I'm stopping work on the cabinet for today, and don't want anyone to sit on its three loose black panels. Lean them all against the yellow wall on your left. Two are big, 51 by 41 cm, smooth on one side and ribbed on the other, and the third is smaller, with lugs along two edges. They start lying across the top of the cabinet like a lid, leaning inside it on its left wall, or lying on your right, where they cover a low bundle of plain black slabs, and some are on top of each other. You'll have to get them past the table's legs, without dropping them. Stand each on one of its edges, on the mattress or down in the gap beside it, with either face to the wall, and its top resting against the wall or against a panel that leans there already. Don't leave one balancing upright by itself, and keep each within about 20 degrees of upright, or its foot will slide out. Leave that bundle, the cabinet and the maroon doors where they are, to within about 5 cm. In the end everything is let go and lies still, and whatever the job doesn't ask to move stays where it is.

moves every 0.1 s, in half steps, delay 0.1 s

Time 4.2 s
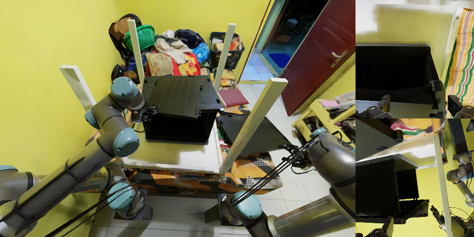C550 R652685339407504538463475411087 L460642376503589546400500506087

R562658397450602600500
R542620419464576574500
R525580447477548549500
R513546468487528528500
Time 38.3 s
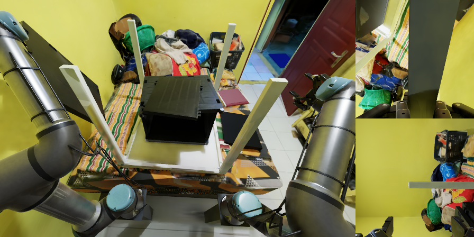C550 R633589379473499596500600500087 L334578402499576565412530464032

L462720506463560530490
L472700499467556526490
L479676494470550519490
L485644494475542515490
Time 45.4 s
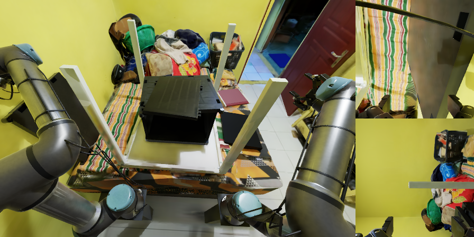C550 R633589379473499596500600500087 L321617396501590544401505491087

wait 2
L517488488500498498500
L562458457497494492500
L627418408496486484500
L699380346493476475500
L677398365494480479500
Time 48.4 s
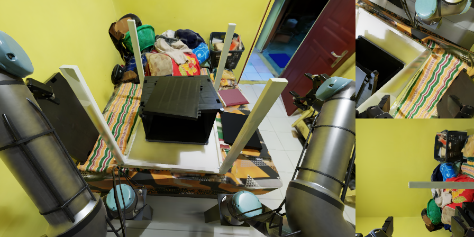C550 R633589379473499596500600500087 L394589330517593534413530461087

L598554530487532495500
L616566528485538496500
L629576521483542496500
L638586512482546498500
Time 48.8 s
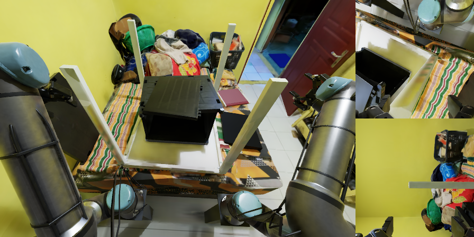C550 R633589379473499596500600500087 L405595333523594527410531470087

L641592501480548498500
L640598489480550500500
L635600480480550504500
L626600471483548506500
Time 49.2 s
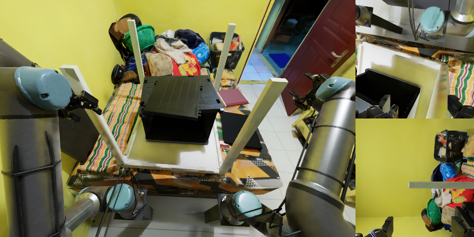C550 R633589379473499596500600500087 L422606334528595514406530486087

L615598464485546508500
L600592461487544507500
L586584461487540507500
L570574462489534507500
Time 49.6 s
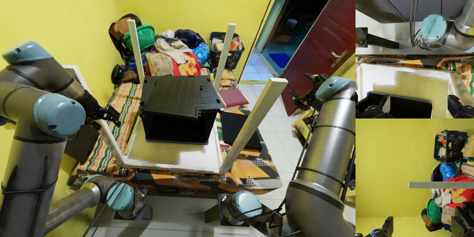C550 R633589379473499596500600500087 L436618330527596501404527503087

L555562468493528507500
L540546476494520505500
L525530485496512502500
L513516493498508502500
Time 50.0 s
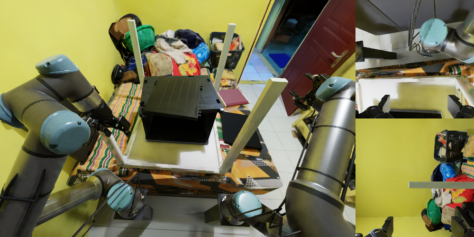C550 R633589379473499596500600500087 L443626326524597494404525514087

L508508497
L504504498
hold
hold
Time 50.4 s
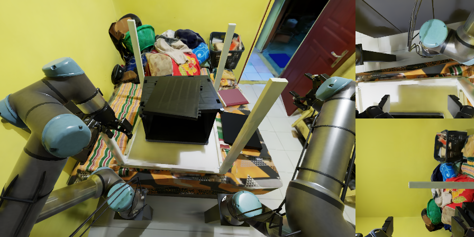C550 R633589379473499596500600500087 L445627325523597493404524516087

hold
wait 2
L498506504498500502500
L493520509497500512500
L486540518493500527500
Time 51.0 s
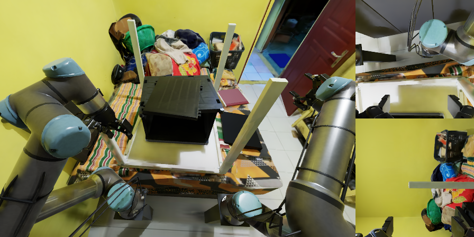C550 R633589379473499596500600500087 L444627325523597493404524517087

L477564529488500543500
L468584542489502564500
L460596555490506581500
L455598571498510599500
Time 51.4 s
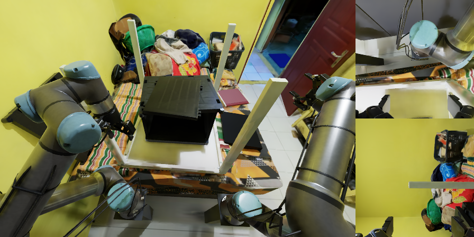C550 R633589379473499596500600500087 L442634328507599489402509516087

L457590589508518612500
L465572608521528618500
L487550628535540623500
L517526645549554622500
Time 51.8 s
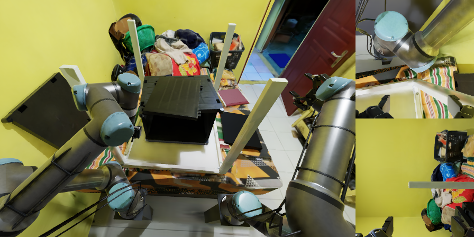C550 R633589379473499596500600500087 L436646338463592491409465522087

L561502656563570616500
L609484659571584605500
L659472650574596593500
L703470631575604579500
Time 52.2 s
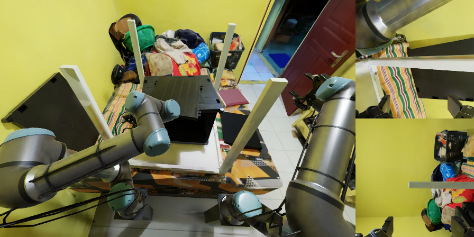C550 R633589379473499596500600500087 L441648356425561525445421527087

L736472606569608565500
L694480570549584545500
L702488543542582536500
L697496521535576530500
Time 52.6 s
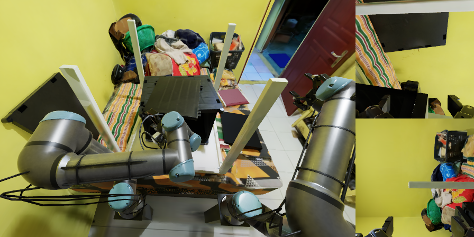C550 R633589379473499596500600500087 L465644370432526568481403518087

L694502506531574525500
L676508495526566521500
L638508489518552516500
L591508490511534511500
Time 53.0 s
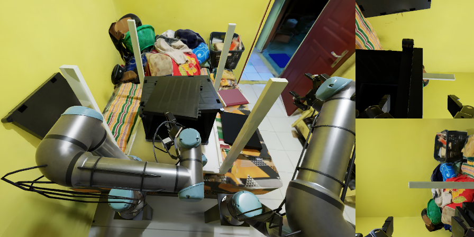C550 R633589379473499596500600500087 L487644372454509588495400508087

L553506492507520505500
L528504495504510504500
L514502499
L506502499
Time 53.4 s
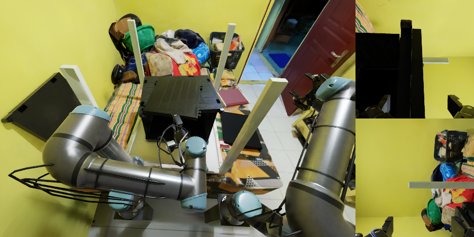C550 R633589379473499596500600500087 L496644371464504593499400504087

hold
hold
hold
hold
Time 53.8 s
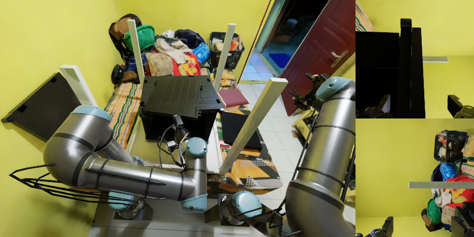C550 R633589379473499596500600500087 L496645371465504593500400504087

L497500510
L492500523
L487502534
L484502542
L486502538
L484502538498500500500
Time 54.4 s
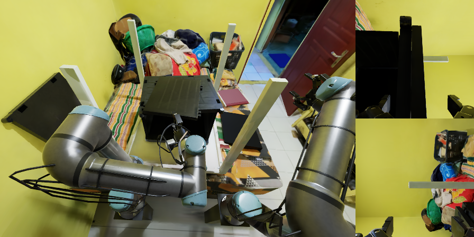C550 R633589379473499596500600500087 L495645374465503593500400504087

L484502540
L482502542
L484500538
L484500536
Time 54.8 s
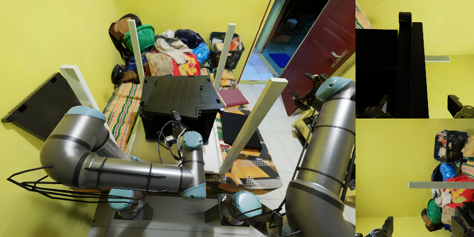C550 R633589379473499596500600500087 L494645379465504594500400504087

L485500534
L489500525498500500460
L492500517498500500460
L495500511500500500460
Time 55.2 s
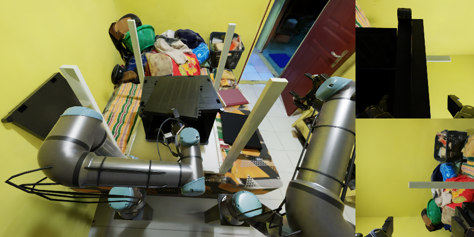C550 R633589379473499596500600500087 L492645383465504594500400504087

L497500506
L496500504500498498460
L496500502500498498460
L498500500500498500460
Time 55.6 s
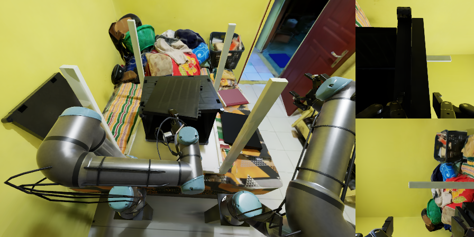C550 R633589379473499596500600500087 L492645384465504594500400505047

L498500500500500500460
L498498500500500500461
L498498500500500500475
L498498500500500500475
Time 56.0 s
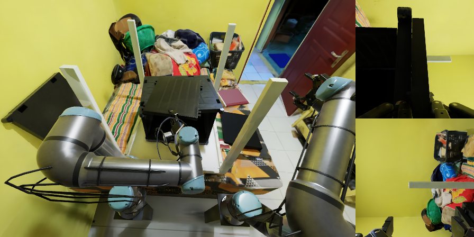C550 R633589379473499596500600500087 L492646384465504593500400505025

L498498500500500500475
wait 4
L500488498
L502476496
L501466494
L501458492
L501460492
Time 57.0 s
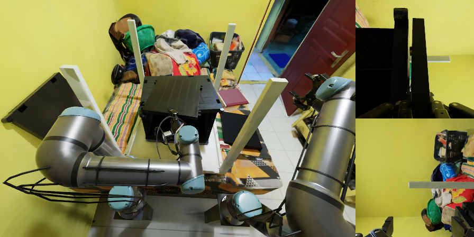C550 R633589379473499596500600500087 L491643383465504593501400505025

L501458490
L501456490
L501454488
L501452486
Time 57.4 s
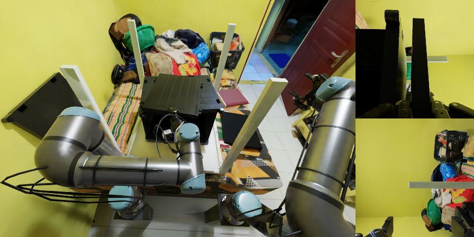C550 R633589379473499596500600500087 L491638382465504593501400505025

L501464490
L501474492
L502486496
L502492498
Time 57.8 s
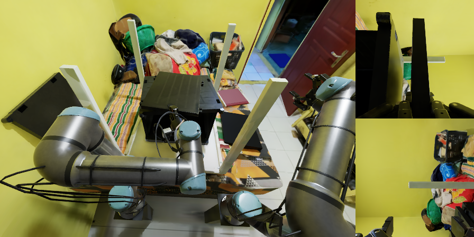C550 R633589379473499596500600500087 L491634381465504593500400505025

L502496498
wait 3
L494494503500496498490
L477484508497482494490
L449472515493464487490
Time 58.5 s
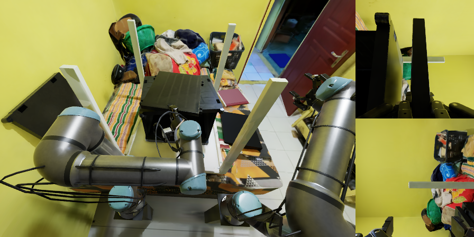C550 R633589379473500596500600500087 L491633381464504593500400505025

L418458521490440481490
L390450524483418472490
L369446520478398464490
L361448513473384455490
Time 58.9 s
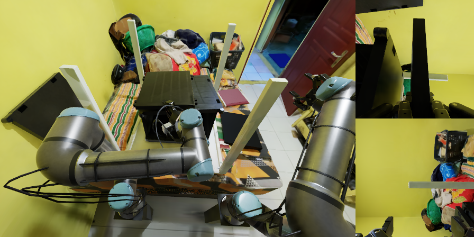C550 R633589379473499596500600500087 L482628383445511583491401508025

L362454505468376445490
L375464497465374435490
L395472495466376427490
L419478498468382421490
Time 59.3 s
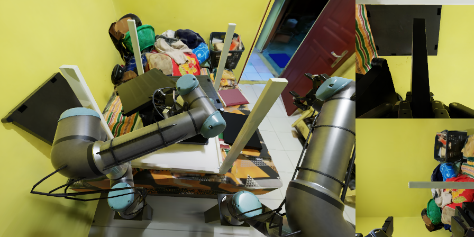C550 R633589379473500596500600500087 L465622384417535544466406509025

L444482506471392419490
L463482516477404420490
L478482524482420425490
L487484530489436437490
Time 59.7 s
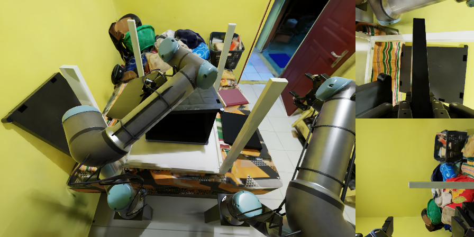C550 R633589379473500596500600500087 L457619384424564499436424496025

L493486527493454452490
L496492521497472468490
L499496514498484482490
L499498510499492490490
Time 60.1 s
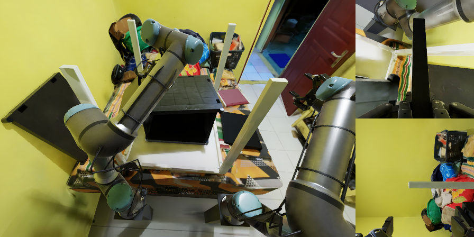C550 R633589379473500596500600500087 L456617387442579482423439483025

L501500506
L500502504
hold
hold
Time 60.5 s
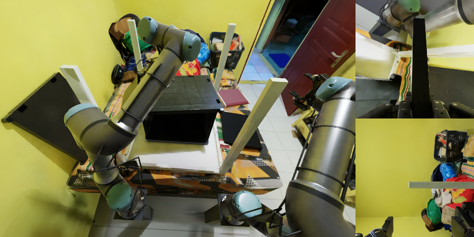C550 R633589379473499596500600500087 L456617387445581480421441481025

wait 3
L494500503500496498490
L476498501501486492490
L450494499502472482490
L421486498505454469490
L393476497510438457490
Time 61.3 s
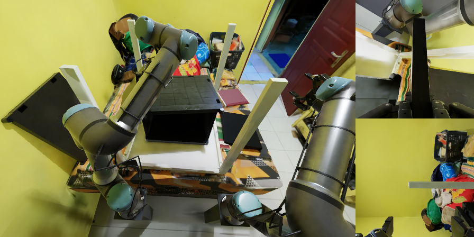C550 R633589379473500596500600500087 L453617388448583477421444477025

L371464496515424448490
L354450493522416439490
L342434493529410435490
L334420491537408432490
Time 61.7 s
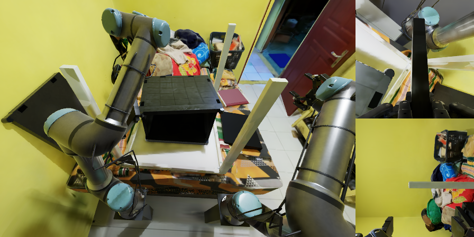C550 R633589379473499596500600500087 L439614387474592470422462451025

L332406488543410435490
L335396483546414439490
L345390480549422447490
L361394476546432455490
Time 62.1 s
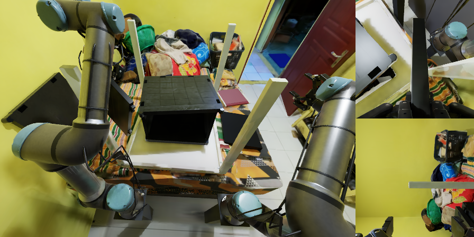C550 R633589379473500596500600500087 L419604386511598482441492420025

L385404476541446466490
L415424479532460477490
L446448484521474486490
L469468489513486493490
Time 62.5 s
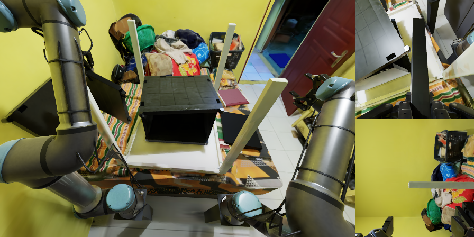C550 R633589379473499596500600500087 L404594384528596503463514408025

L485482494508492497490
L493488495
L498492496
L500494496
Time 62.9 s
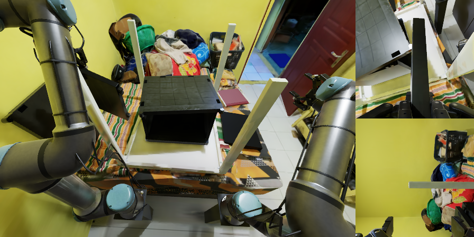C550 R633589379473499596500600500087 L401591383530595508467518407025

L502496498
L502496498
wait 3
L496500498500496496490
L484504498499480490490
L463510494498458482490
L441518490497432472490
L418524483496408462490
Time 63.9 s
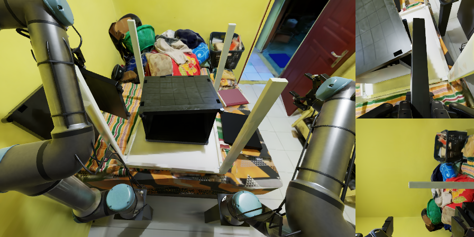C550 R633589379473499596500600500087 L399591383533594511476519405025

L397530475497390452490
L384532466496378444490
L377534455496374440490
L378534449497378438490
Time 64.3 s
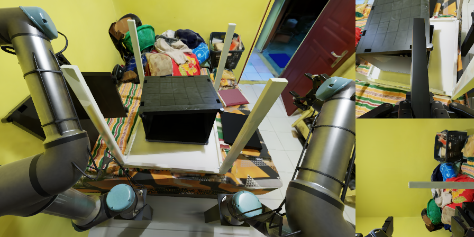C550 R633589379473499596500600500087 L388594380541587526521518404025

L387532444498390440490
L404526446501408448490
L427520455502432460490
L452514469501456474490
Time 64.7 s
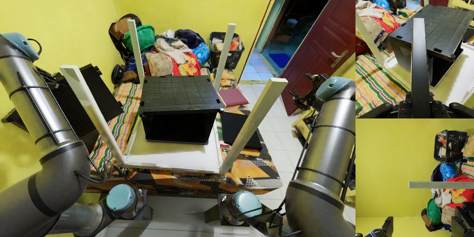C550 R633589379473499596500600500087 L374598374545577546566506425025

L474508481500474484490
L487504489501486492490
L493502495500494496490
hold
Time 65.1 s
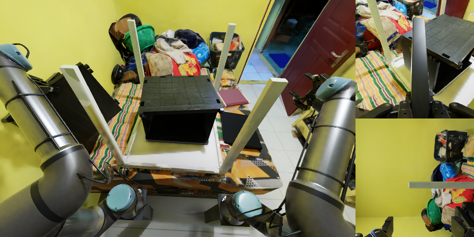C550 R633589379473499596500600500087 L369599371544573552576501435025

hold
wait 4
L494508505498498500490
L481528514494492499490
L461556528486482499490
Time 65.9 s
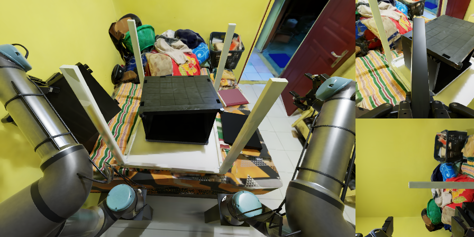C550 R633589379473499596500600500087 L369599371544573552577500436025

L436594543478470498490
L414628557472458499490
L396656567468446499490
L387674572466438500490
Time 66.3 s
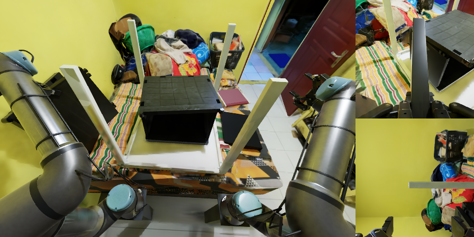C550 R633589379473499596500600500087 L362609376539577551583495445025

L383684573468430499490
L385686568470428499490
L394678561474428501490
L407660554480434500490
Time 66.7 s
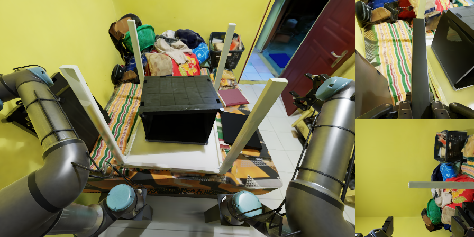C550 R633589379473499596500600500087 L348630384525584549595488471025

L424634542484442502490
L445600530490456501490
L466566520494472501490
L481538510496484500490
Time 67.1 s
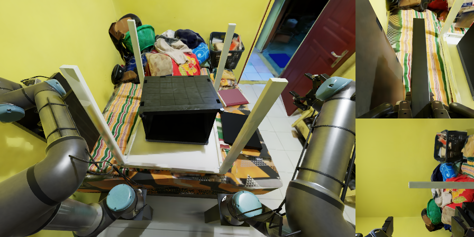C550 R633589379473499596500600500087 L338647390513587547599487496025

L490520505498492500490
L496512502
L500506502
L500504502
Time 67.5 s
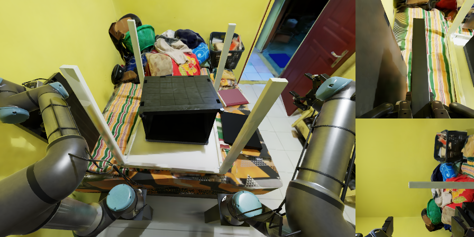C550 R633589379473499596500600500087 L336650390511588547599488501025

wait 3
L502512502
L502520504
L502526504498498498490
L502530504
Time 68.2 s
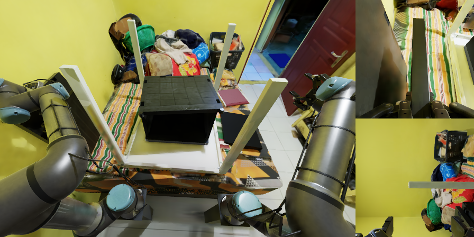C550 R633589379473499596500600500087 L336651391510588547599488501025

L502530504
L502528504
L502526504
L502520504
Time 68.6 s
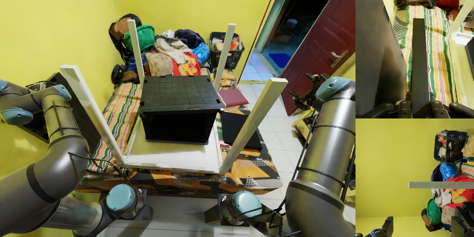C550 R633589379473499596500600500087 L337655391511588546599487502025

L502518504
L502518504
L502516502
L502516502
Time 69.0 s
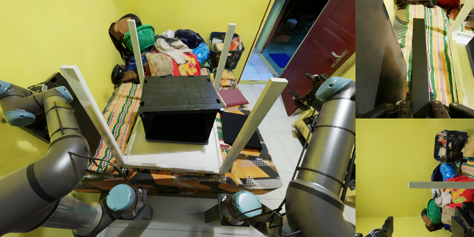C550 R633589379473499596500600500087 L337657392511588546599487502025

L502514502500498498490
L500514502
L500512502
L500512502
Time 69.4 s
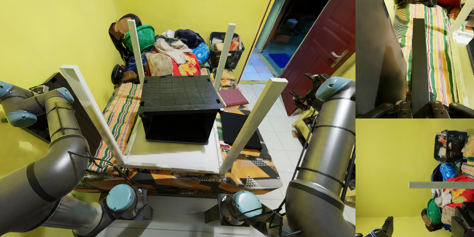C550 R633589379473499596500600500087 L337659392511588546599486503025

L502510502
L502508502
L502508502
L502508502
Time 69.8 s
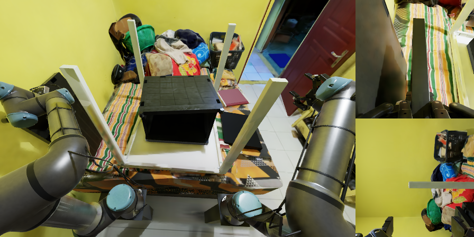C550 R633589379473499596500600500087 L337660392511588546599486503025

L502508502
L502508500
L502508500
L502510502
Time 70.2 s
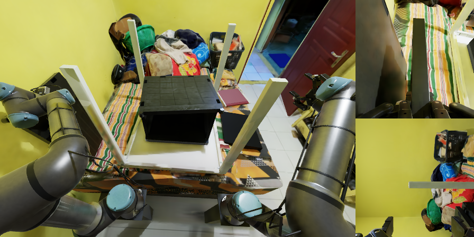C550 R633589379473499596500600500087 L337661392511588546599486503025

L502510502
L502510502
L502508502
L500504500
